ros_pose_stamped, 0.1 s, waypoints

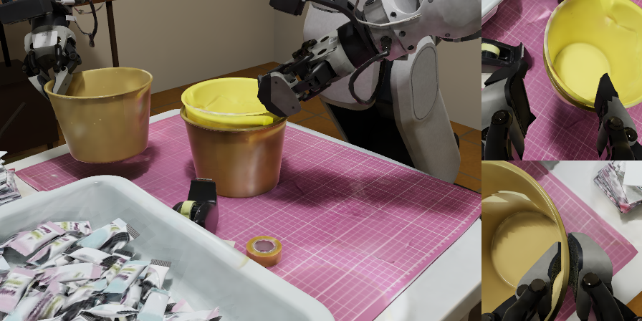R 543 -125 129, 36 63 -69, 73 -65 -21, 5. L 365 171 178, 43 -73 -53, -80 -58 16, 55. Camera 857 654 416, -60 -66 -45, -74 67 -1
right_pose: {position: {x: 0.5426, y: -0.1245, z: 0.1292}, orientation: {x: -0.855, y: -0.338, z: -0.307, w: 0.245}}
right_gripper: {position: 0.0046}
left_pose: {position: {x: 0.3655, y: 0.1714, z: 0.1783}, orientation: {x: 0.797, y: -0.360, z: 0.397, w: 0.279}}
left_gripper: {position: 0.0554}

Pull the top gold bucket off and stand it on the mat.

right_pose: {position: {x: 0.5418, y: -0.1219, z: 0.1064}, orientation: {x: -0.853, y: -0.340, z: -0.308, w: 0.249}}
right_gripper: {position: 0.0000}
left_pose: {position: {x: 0.3684, y: 0.1681, z: 0.1790}, orientation: {x: 0.817, y: -0.361, z: 0.360, w: 0.270}}
left_gripper: {position: 0.0542}
